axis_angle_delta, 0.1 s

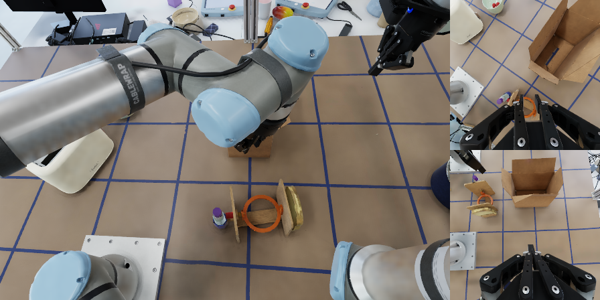R 486 -301 312, 1 26 -97, 100 -3 0, 0. L 309 -3 253, 8 20 -98, 58 -81 -12, 30. Camera 1 -2 775, 49 10 -87, 6 -100 -8

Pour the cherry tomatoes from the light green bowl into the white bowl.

right position: 0.0 0.0 0.0; gripper: 0.0
left position: 1.3 2.3 0.2; rotation: 0.27 -0.31 0.91 4.2; gripper: 2.9
